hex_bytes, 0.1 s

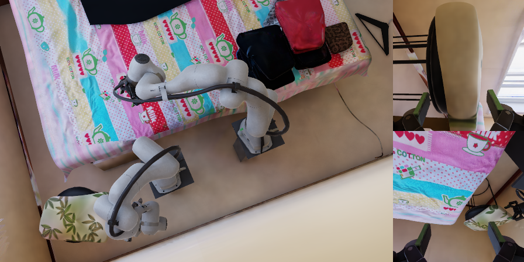R -341 1944 634, -33 90 -29, 66 0 -75, 91. L -481 2281 10, -99 11 6, -11 -99 2, 91. Camera 2200, 1 97 23, 100 -1 0

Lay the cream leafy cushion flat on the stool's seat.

8008008008008008000008018237948D87FA7FD000
